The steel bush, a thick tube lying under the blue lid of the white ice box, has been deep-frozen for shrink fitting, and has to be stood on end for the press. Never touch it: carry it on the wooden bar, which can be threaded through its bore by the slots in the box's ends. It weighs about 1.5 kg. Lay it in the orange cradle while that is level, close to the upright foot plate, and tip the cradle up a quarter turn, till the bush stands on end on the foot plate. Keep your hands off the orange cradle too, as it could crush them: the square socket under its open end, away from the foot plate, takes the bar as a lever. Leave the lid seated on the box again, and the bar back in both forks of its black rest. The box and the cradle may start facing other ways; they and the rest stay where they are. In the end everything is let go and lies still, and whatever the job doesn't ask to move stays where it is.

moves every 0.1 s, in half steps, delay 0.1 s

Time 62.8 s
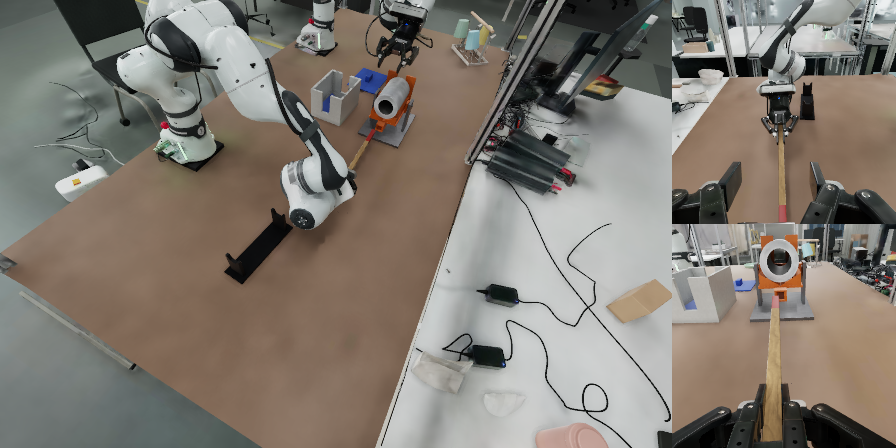C554 R522694442537538585591502459017e429583436 L550631506459541418410500544066e527577664

R518502516505504491490 L506516463496494502500
R512500511504504493490 L509514468496494502500
R507500504504504493490 L511514472496494502500
R506498502504504493490 L513514477496494502500
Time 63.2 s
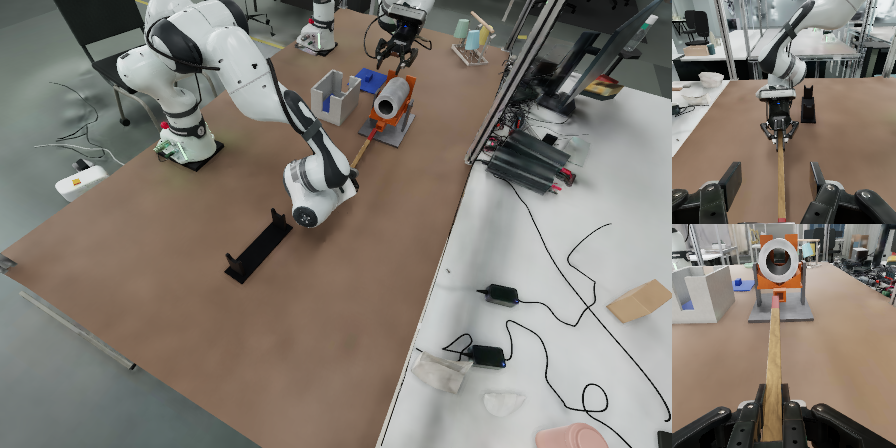C554 R523695444537538585591502459017e429583436 L549631504459540418410500544066e527578662

R506498502504504493490 L514514478
R506498502504504493490 L514514481
R506498502504502493490 L514512481
R506500502502502494490 L512512484
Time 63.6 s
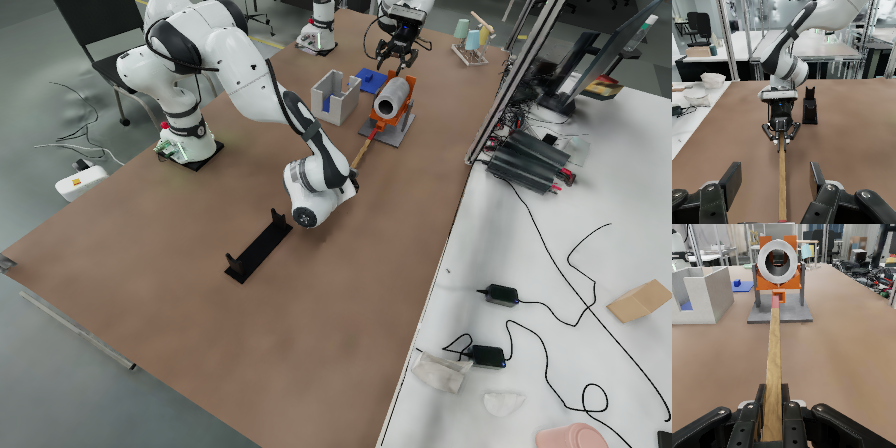C554 R523694444538537585591501459017e429583436 L549632503460539417410500543066e527579662

R504500501 L508508488
R504498501 L505504494
R504498501 L504498498
R504498501 L501496501
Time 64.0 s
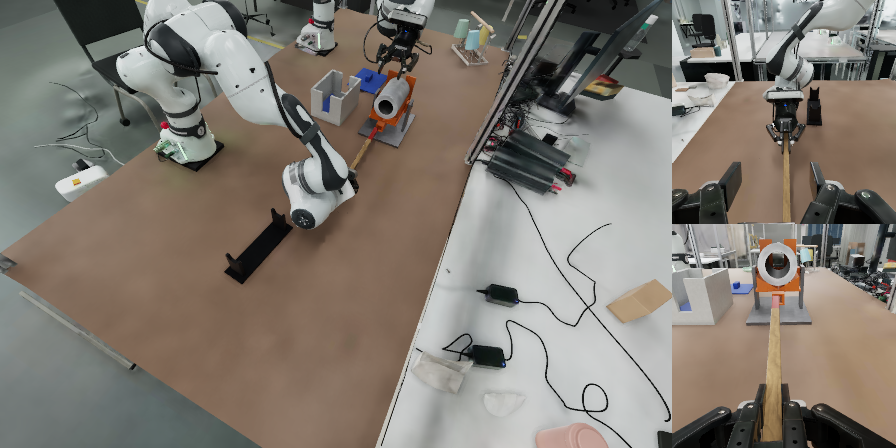C554 R524695444539536585591500459017e428584435 L550634501461538416409500542066e528581660

L499496504
L498498506
L498500506
L498500506
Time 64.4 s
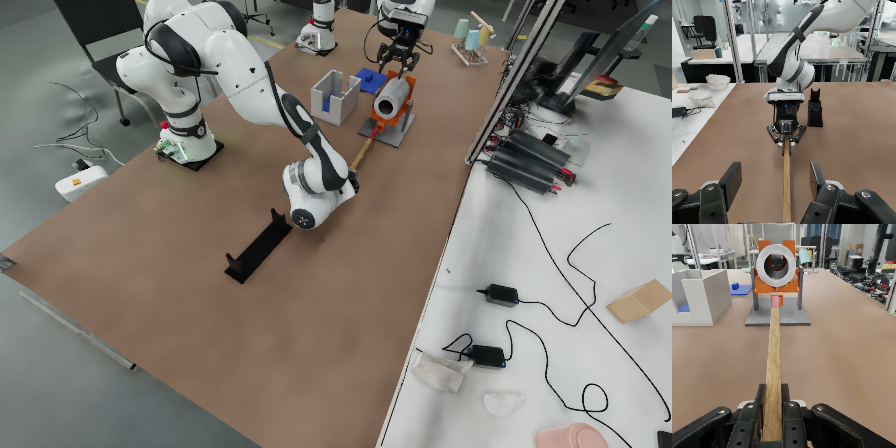C554 R524694444539535585591499458017e428584435 L551633501462538416409500542066e528582660

L498500506
L496500504
L496500504
L496500504
L498502506
L498502506
L498502506
L498500506
L499500504
L499498504
L499498504
hold
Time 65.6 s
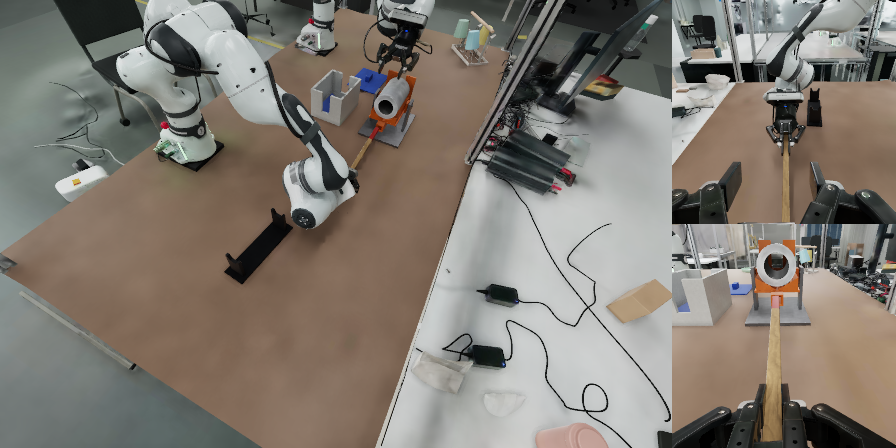C554 R524695445539536585591499458017e429584435 L550633501461538416409500542066e528581660

hold
hold
hold
hold
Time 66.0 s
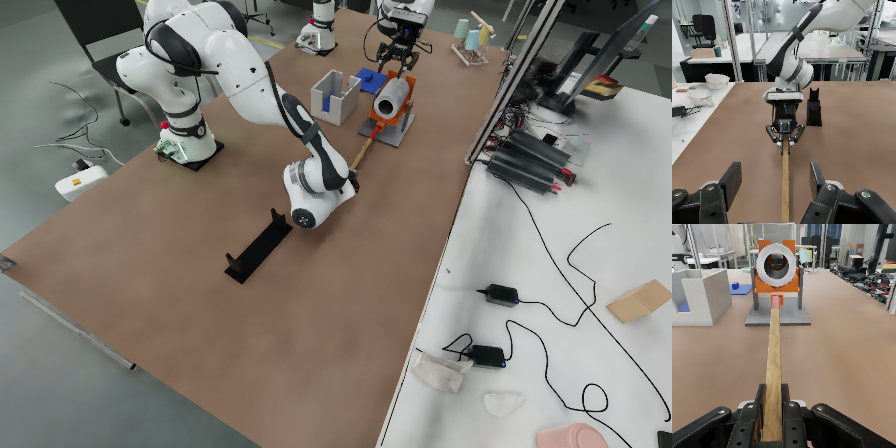C554 R524695445539536585591499458017e429584435 L550633501461538416409500542066e528581661

R503502503
R505504507
R509508511
R509510514
R511512515
R508510509
R505510507
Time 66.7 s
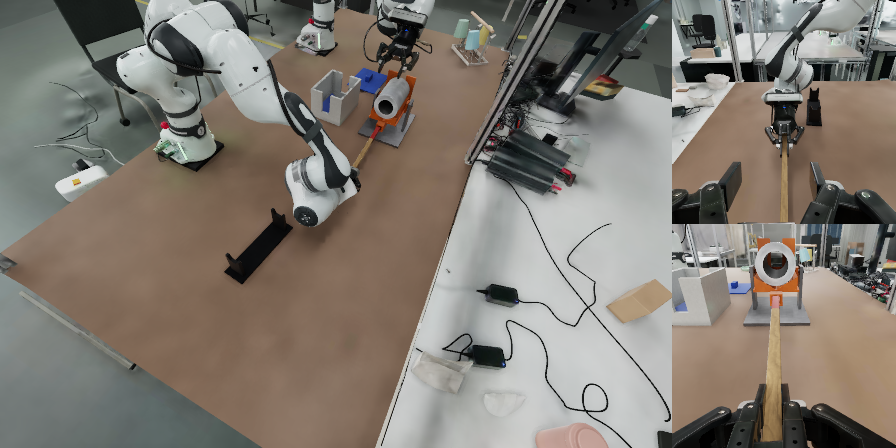C554 R526695446539536585591499458017e429584436 L550633501461538416409500542066e528581661

R503508503
R501508501
R501508501
R501508501
R500508500
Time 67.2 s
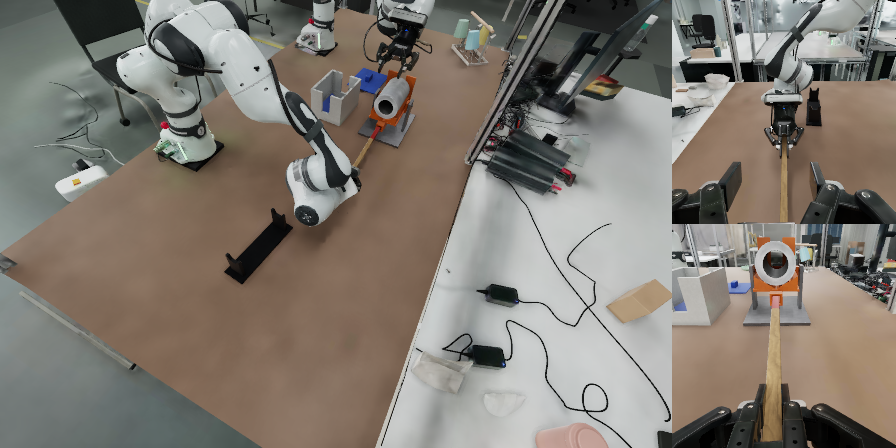C554 R526695447539536585591499458017e430584436 L550633501461538416409500542066e528581661

R501506499
R503502500
R504498498
R505496497
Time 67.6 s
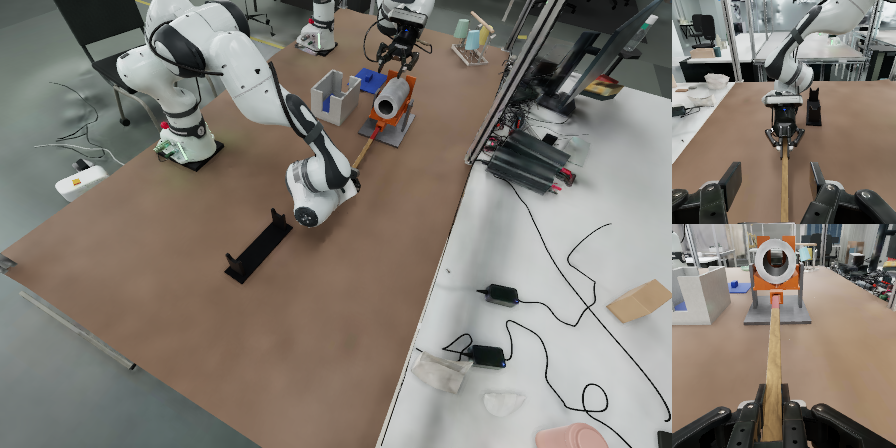C554 R526697447539536585591500458017e430585436 L550633502461538416409500542066e528581661

R504496498
R503496497
hold
hold
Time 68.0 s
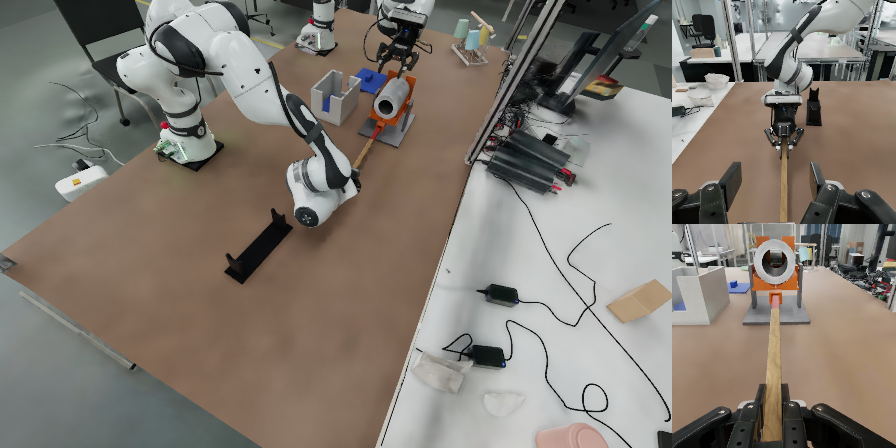C554 R526696447539536585591499458017e430585436 L550633502461538416409500542066e528581661

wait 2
R502500507
R504500511
R504500517
R505500518
R507500519
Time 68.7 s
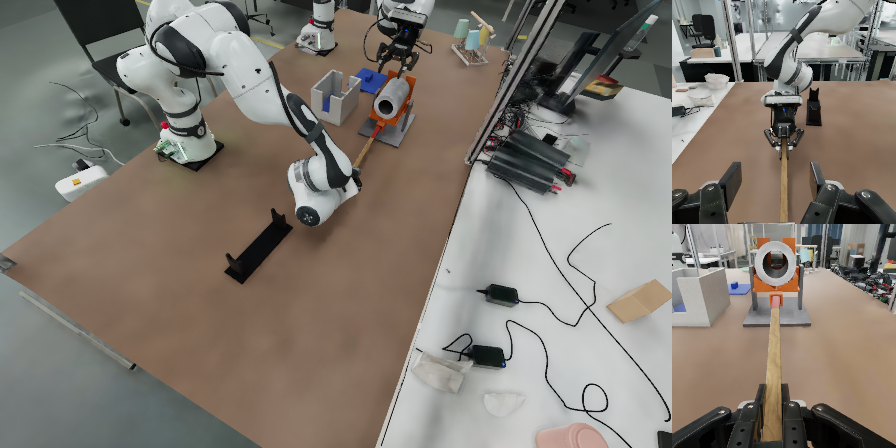C554 R527696448539535585591499459017e430585436 L550633502461538416409500542066e528581661

R507502519
R504502520
R507502525
R509502529
R512502535
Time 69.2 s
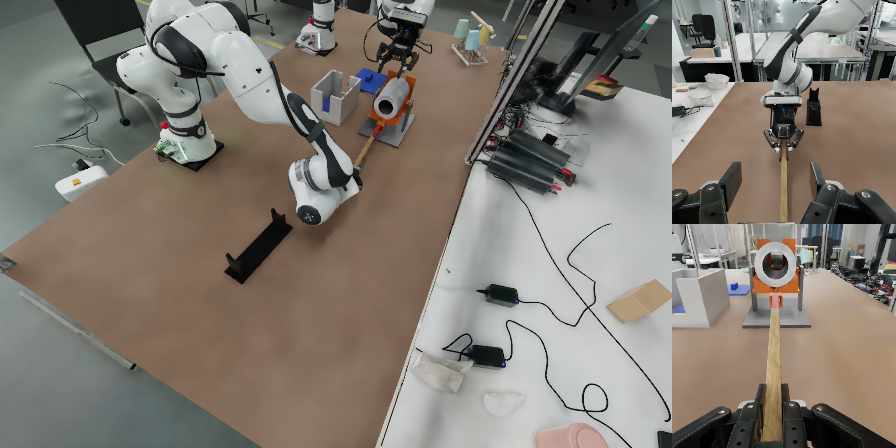C554 R527696449539535585591499459017e430585436 L550633502461538416409500542066e528581661

R514502542
R500500500
R500500500
hold
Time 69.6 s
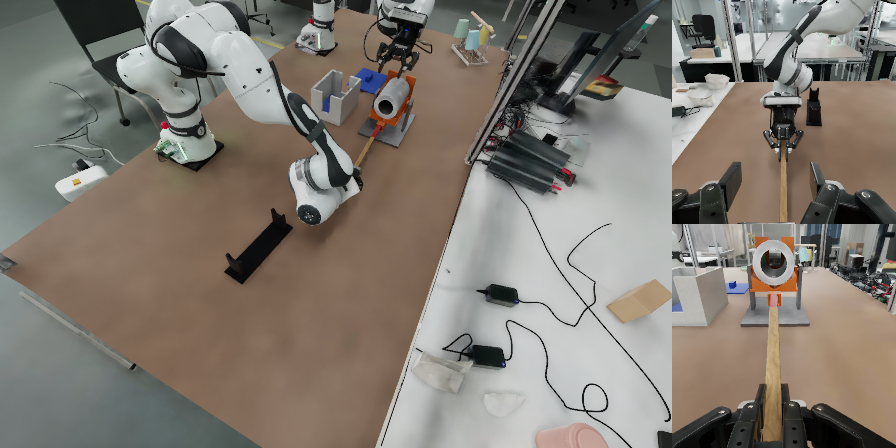C554 R528696448539536585591499458017e430585436 L550633502461538416409500542066e528581661

hold
R492500485
R487500472
R482500466
R478500464
R477500469
R479502479
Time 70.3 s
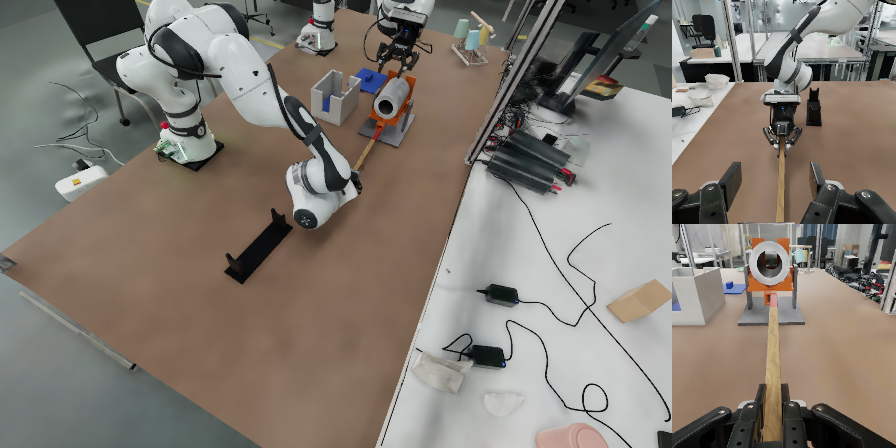C554 R527696444541535584590499456017e429586435 L550633502461538416409500542066e528581661

R484502494
R489504506499494501490
R492504515499494501490
R496504520499494501490
